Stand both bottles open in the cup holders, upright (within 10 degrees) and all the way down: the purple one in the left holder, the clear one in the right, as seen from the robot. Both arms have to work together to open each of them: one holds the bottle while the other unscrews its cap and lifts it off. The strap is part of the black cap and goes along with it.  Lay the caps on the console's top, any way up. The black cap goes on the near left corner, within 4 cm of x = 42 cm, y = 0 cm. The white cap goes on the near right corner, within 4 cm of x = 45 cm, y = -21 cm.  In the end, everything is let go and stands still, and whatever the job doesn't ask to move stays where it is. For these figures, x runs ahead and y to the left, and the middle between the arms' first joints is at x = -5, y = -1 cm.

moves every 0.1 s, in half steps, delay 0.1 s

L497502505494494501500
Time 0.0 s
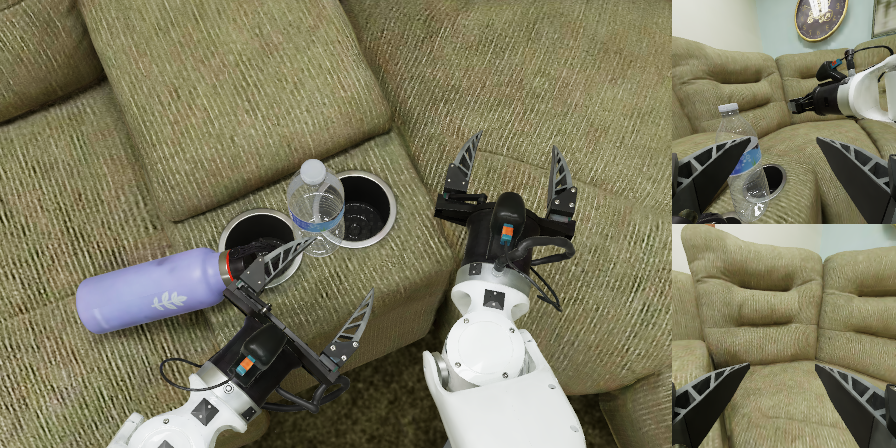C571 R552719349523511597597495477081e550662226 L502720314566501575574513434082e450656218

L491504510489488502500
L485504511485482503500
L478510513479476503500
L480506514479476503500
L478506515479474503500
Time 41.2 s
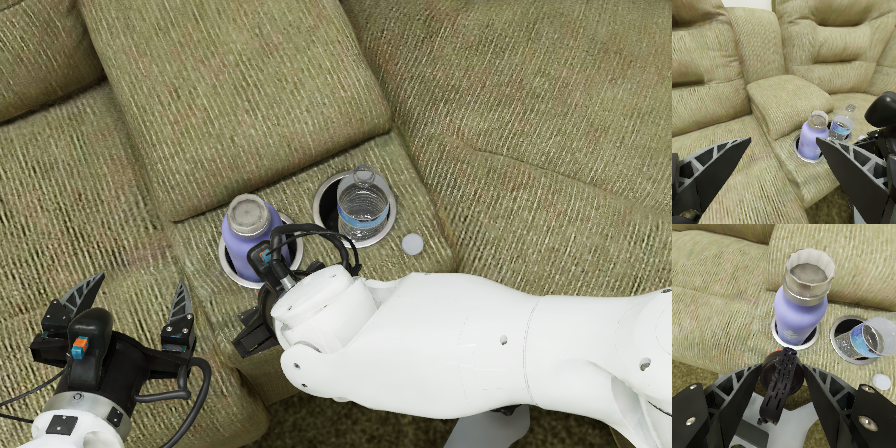C571 R483741310474590536580500559049e559634268 L451710307511550586599498488080e411647186

R468566506
R476548504
R484534500
R489530503
R495524503
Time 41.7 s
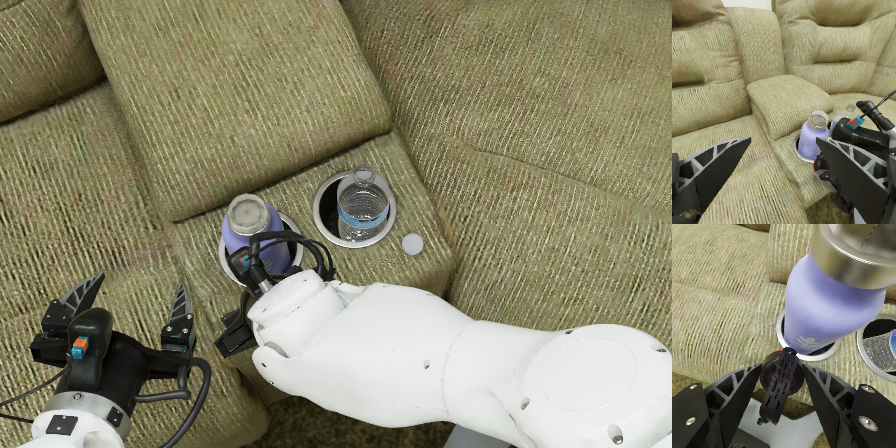C571 R478753312473590535580500560049e545640262 L451710307511550586599498488080e411647186

R496516499
R496508499500498500520
R498504500500498498520
R498500500500500498517
hold
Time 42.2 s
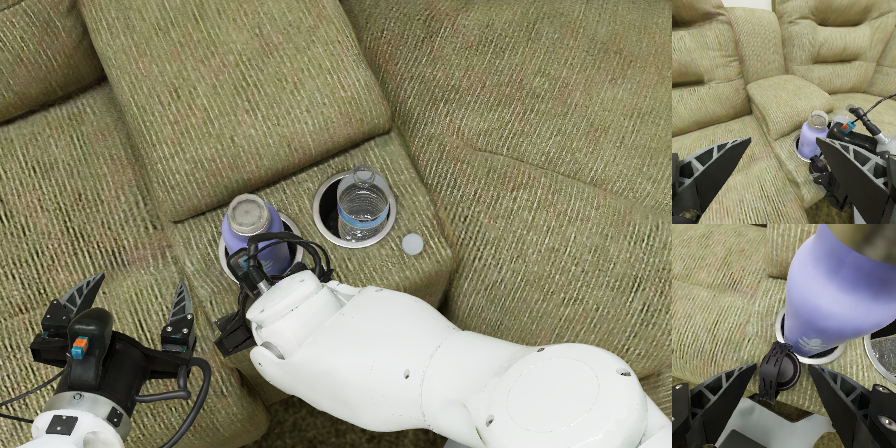C571 R477756313474590535580500560066e540642260 L451710307511550586599498488080e411647186

hold
hold
hold
R504480493
R507460487
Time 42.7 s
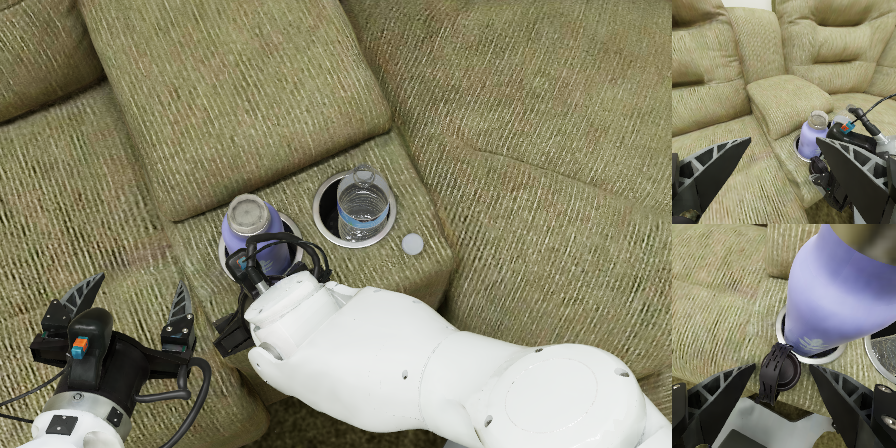C571 R477755311474590535580499560068e544641261 L451710307511550586599498488080e411647186

R519434488
R531418491e598476528
R540412489e602474519
R548416487
R557420487
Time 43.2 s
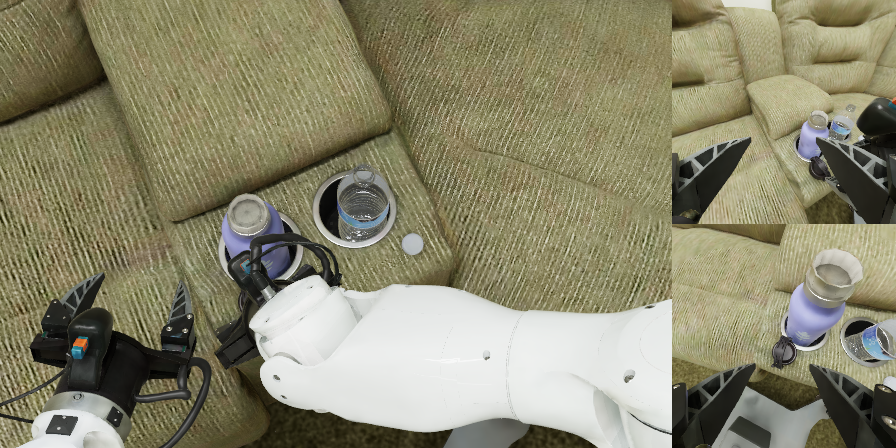C571 R481738306474590535580500561068e560636266 L451710307511550586599498488080e411647186

R553416492
R547434495
R537448499
R524472502
R511490507e514500493
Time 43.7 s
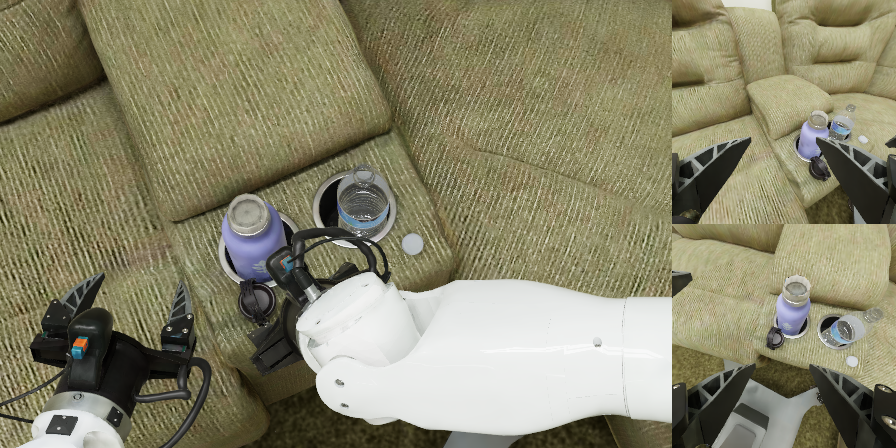C571 R491722302474590535580500560068e576628268 L451710307511550586599498488080e411647186

R505498505e508506494
R504502499
R506502501
R503500503
hold
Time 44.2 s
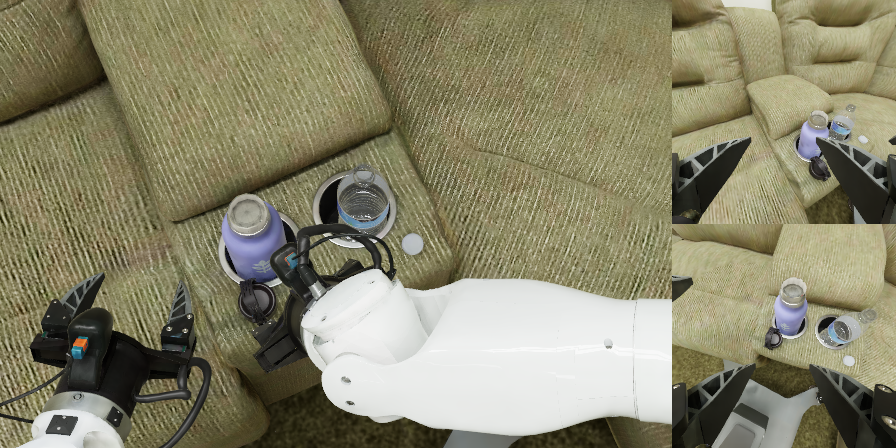C571 R492721303474590535580500560068e578629267 L451710307511550586599498488080e411647186

hold
hold
hold
hold
hold
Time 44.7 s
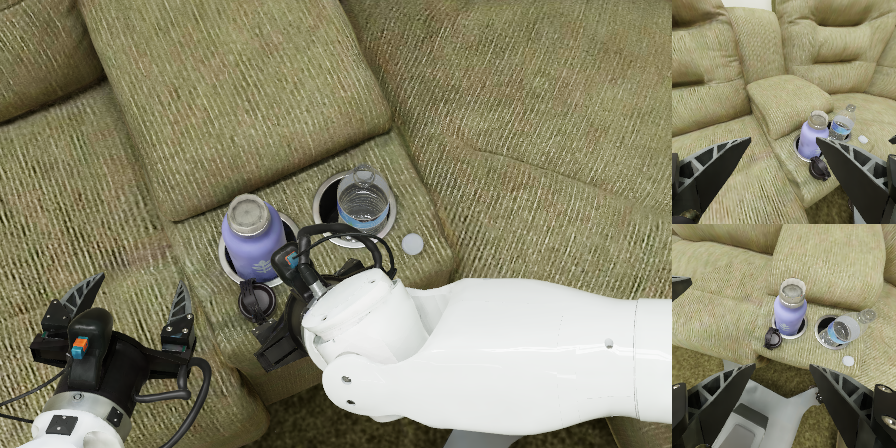C571 R492721303474590535580500560068e578629267 L451710307511550586599498488080e411647186

hold
hold
hold
hold
hold
